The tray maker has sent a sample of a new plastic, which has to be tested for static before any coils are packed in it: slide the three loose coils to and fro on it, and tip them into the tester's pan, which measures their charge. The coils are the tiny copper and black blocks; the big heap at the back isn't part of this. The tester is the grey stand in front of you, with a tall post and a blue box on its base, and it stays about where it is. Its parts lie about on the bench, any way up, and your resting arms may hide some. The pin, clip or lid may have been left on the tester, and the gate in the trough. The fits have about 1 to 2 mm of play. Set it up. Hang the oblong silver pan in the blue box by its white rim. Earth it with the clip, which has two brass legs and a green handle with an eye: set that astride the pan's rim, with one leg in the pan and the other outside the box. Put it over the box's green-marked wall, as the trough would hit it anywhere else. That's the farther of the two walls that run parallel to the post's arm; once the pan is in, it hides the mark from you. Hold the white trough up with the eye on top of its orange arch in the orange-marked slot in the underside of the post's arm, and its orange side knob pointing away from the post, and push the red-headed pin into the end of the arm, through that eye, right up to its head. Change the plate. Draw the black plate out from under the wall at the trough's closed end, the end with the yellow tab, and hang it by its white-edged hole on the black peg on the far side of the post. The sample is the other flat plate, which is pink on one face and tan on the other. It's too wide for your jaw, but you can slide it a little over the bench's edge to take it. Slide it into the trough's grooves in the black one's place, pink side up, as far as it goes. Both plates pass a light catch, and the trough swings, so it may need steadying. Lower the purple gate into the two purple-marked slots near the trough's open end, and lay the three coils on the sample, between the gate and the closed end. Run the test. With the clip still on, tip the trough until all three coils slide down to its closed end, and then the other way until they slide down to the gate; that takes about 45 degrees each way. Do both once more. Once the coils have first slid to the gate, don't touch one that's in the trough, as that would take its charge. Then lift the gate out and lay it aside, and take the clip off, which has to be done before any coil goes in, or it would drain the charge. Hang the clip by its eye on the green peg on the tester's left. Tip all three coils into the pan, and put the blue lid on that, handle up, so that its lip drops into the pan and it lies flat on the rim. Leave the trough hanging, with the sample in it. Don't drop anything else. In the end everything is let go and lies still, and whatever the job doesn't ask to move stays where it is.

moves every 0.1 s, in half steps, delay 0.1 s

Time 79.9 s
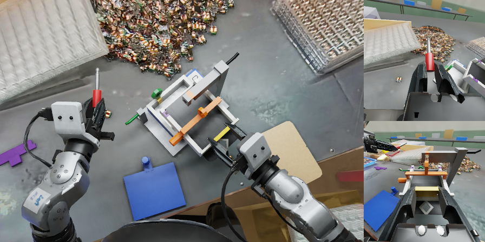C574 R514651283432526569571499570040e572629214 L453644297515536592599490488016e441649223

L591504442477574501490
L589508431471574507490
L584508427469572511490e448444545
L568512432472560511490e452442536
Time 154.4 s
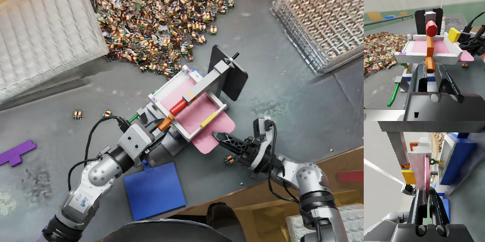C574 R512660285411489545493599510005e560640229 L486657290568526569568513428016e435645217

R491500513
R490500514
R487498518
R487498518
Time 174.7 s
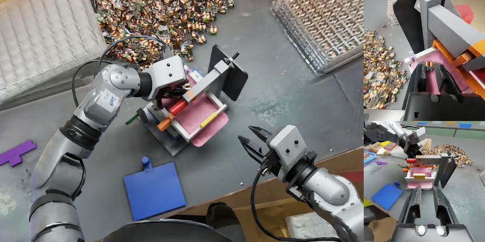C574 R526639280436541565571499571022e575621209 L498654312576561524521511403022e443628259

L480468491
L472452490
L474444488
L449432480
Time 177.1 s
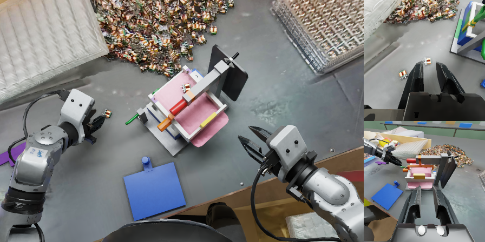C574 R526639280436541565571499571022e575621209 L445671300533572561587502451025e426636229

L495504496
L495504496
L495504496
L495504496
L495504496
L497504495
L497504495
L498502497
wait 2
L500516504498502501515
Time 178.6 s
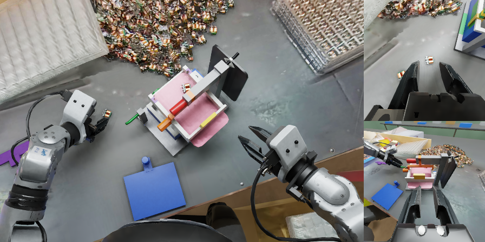C574 R526639280436541565571499571022e575621209 L444676301533573560587502451039e427637230

L508518509
L506514506
L506512506
L506512506
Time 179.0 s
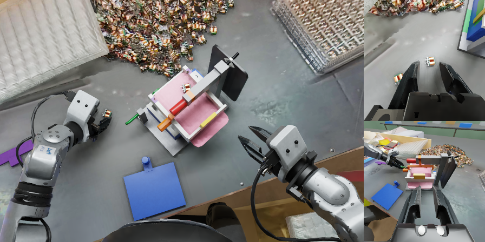C574 R526639280436541565571499571022e575621209 L445679302533573560587502450039e429638231

L506510506
L506510506
L508508505
L507504503
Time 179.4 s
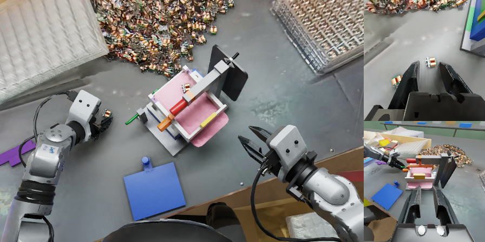C574 R526639280436541565571499571022e575621209 L445681303533573560587502450039e429639231

L506502501
L504500502
hold
L504500500
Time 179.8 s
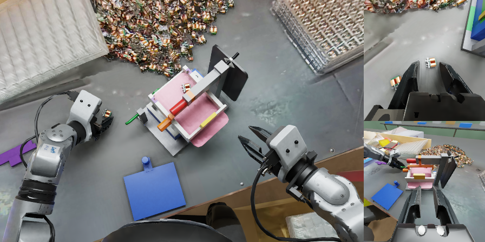C574 R526639280436541565571499571022e575621209 L445681303533573561587502450039e430639232

L504500500
L504500500
L504500500
L504500500
L504500500
L504500500
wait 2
L503500501500500500461
L502500499500500500461
L500500500500500500474
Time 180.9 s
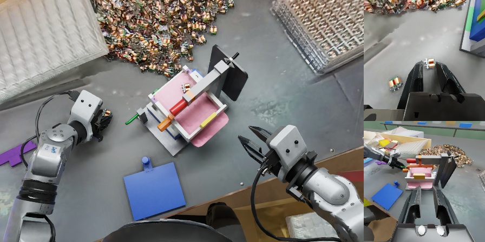C574 R526639280436541565571499571022e575621209 L446681303534572560586502450024e430639232

L498498501500500500478
L497500499498500501478
L496500500498498501478
hold
hold
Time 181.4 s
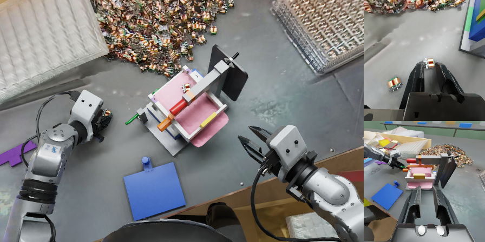C574 R526639280436541565571499571022e575621209 L446681303534573560586502450023e430639232

hold
hold
L497484499
L498470501
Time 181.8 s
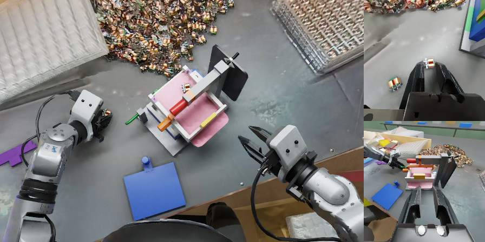C574 R526639280436541565571499571022e575621209 L446681303533573560586502450023e430639232

L499456503
L501452502
L510422486516506492490
L522394472529512486490
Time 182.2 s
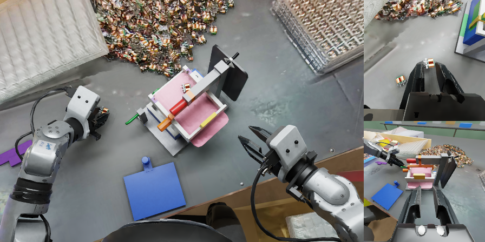C574 R526639280436541565571499571022e575621209 L446675302533573560586502450022e428637231

L532368465540516481490
L536356467544516479490
L541356467544520479490
L547360465542522480490
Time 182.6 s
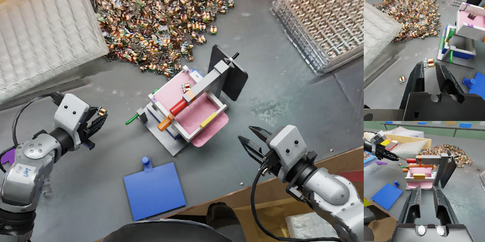C574 R526639280436541565571499571022e575621209 L450656296545557569583504444022e424635222

L577398472531534492490
L605434478517544504490
L611478495492544524490
L604506510473538536490
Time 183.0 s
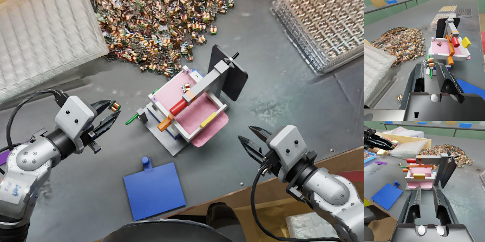C574 R526639280436541565571499571022e575621209 L464637293561543567569514429022e424632226

L581530522458528549490
L563548524448520552490
L542552521452512547490
L529550515458508539490
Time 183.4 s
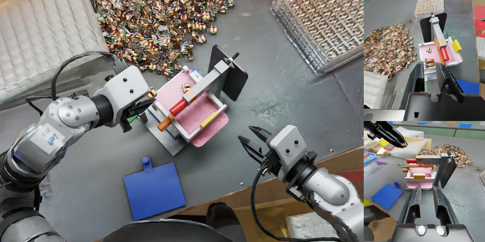C574 R526639280436541565571499571022e575621209 L481634299558566547549518414022e429621251

L511550514473502525490
L505546516487498513490
L504538514495496503490
L509524513
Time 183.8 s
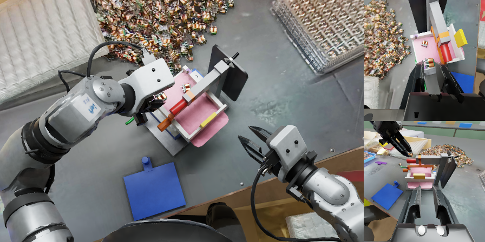C574 R526639280436541565571499571022e575621209 L484642300549581534544511411022e435615259

L504510514e497496499
L502502511e494490499
L502498503
L507496503
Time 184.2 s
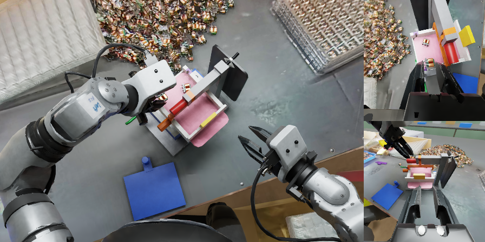C574 R526639280436541565571499571022e575621209 L484645301548581534545511411022e435615259

L503492508
L503492508
L502492506
L503492505
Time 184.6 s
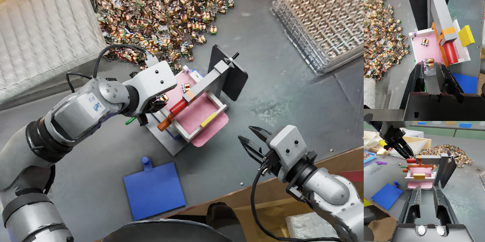C574 R526639280436541565571499571022e575621209 L485645301548581534545511411022e435615259

L503492505
L504492507
L504492507
L503492505
L503492505
L503492505
L503492505
L504492507
L503492505
L502494506
L502496503
L502496503
L502496503
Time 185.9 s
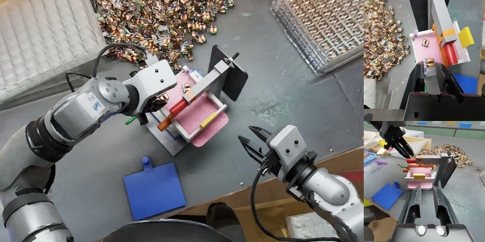C574 R526639280436541565571499571022e575621209 L485645302548581534545511411022e436615259

L502496503
L502496503
L502496503
L502496503
L506512506
L511524510
L514532510
L508526512
L506522510
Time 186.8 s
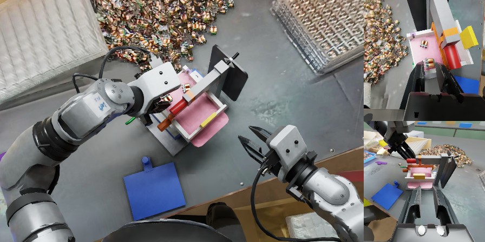C574 R526639280436541565571499571022e575621209 L487648302549580533544510411022e437617259

L504518509
L504516509
L503514508
L504512507
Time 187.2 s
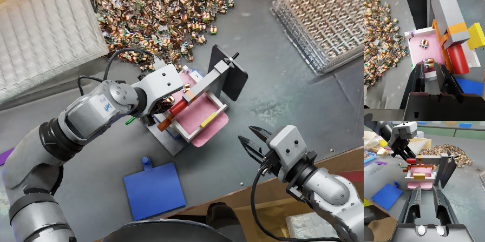C574 R526639280436541565571499571022e575621209 L488651303549580534545510411022e437619259

L503512508
L503512508
L502512506
L502508503
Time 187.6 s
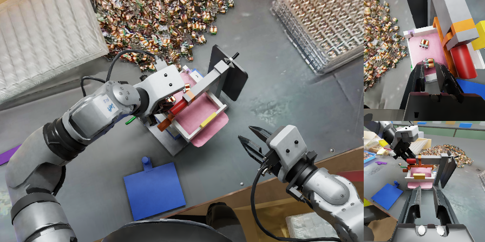C574 R526639280436541565571499571022e575621209 L488653303549580534545510411022e438620259

L500502504
L500500504
L500500504
L500500504
L499500506
L500500504
L499500503
hold
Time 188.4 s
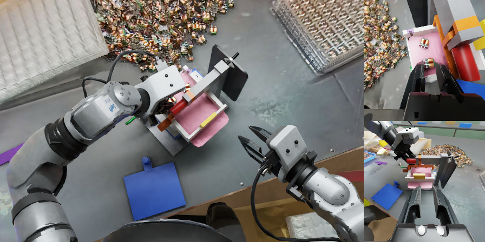C574 R526639280436541565571499571022e575621209 L488654304549580534545510411022e438620259

hold
hold
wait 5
L501500502502500499514
L501500502502500499507
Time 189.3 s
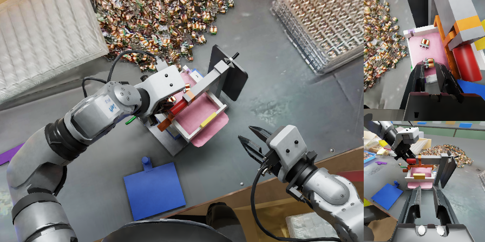C574 R526639280436541565571499571022e575621209 L488654304549580535545511411022e438620259

L495482496500500500505
L487462491
L483448485
L485446481
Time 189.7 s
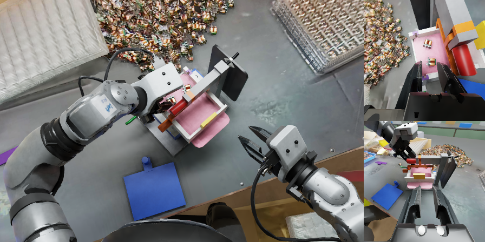C574 R526639280436541565571499571022e575621209 L487650304548580536546513412029e437619258

L469464501508490478500
L451480520517480460500
L441484538526472445500
L447468546536474441500
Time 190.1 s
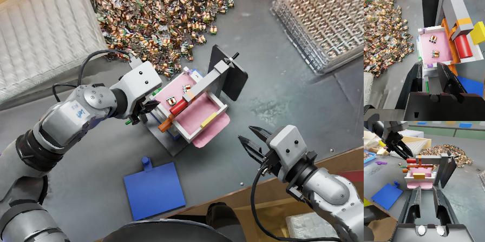C574 R526639280436541565571499571022e575621209 L479648304554573543555509417029e430621252

L436464548536466446500
L420464546535458451500
L403468531527446461500
L394470516521440470500
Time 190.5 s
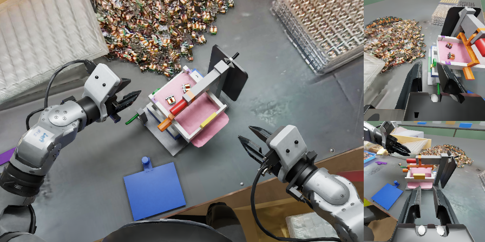C574 R526639280436541565571499571022e575621209 L466648309559547566574503432029e424629237

L395486496507438481500
L399500484498438489500
L407532467480440499500
L416558454470444505500
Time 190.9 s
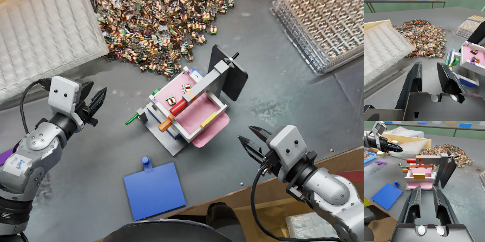C574 R526639280436541565571499571022e575621209 L447650307533541585594497465029e423632225

L422576445462448510500
L424584442459448510500
L439574449463458509500
L452564455468466506500
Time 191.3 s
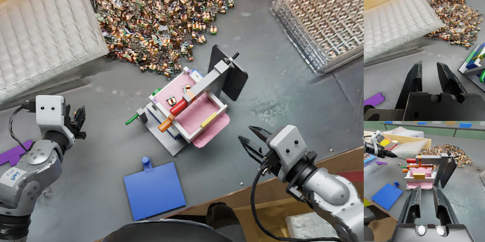C574 R526639280436541565571499571022e575621209 L434661298502559581600500498029e423634220

L472554478481480503500
L488550496488492500500
L497540507494498499500
L498532508
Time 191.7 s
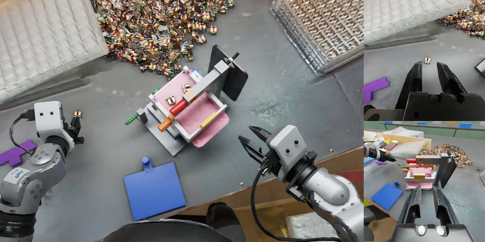C574 R526639280436541565571499571022e575621209 L429669295491566574599502510029e425636220

L501524502
L503516498
L504508495
L504506495
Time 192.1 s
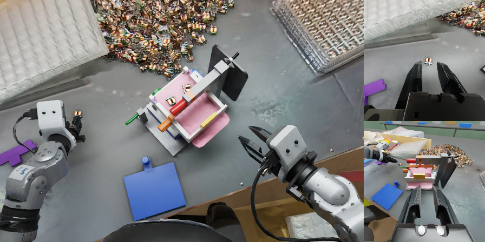C574 R526639280436541565571499571022e575621209 L428671296490567574599502511029e426637221

L504506495
L504506495
L504506495
L504506495
L504506495
L502504496
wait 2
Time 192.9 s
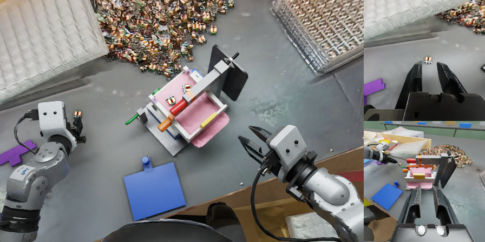C574 R526639280436541565571499571022e575621209 L429672296491567573599502510029e426637221

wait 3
L499514506500512500511
L498526511500520500511
L490528511499518503507
L493524512499510503500
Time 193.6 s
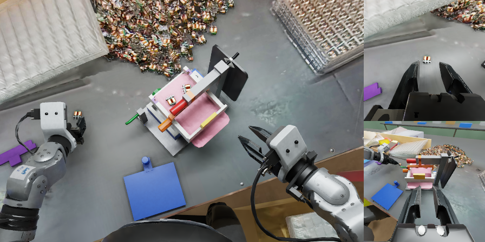C574 R526639280436541565571499571022e575621209 L429675297497568573600501503039e425636221

L494518513
L496516512
L497516509
L498514508
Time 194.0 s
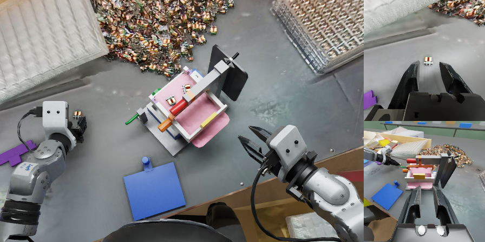C574 R526639280436541565571499571022e575621209 L429678298499568573600502499039e425636223

L497510509
L498510508
L498510508
L500508507
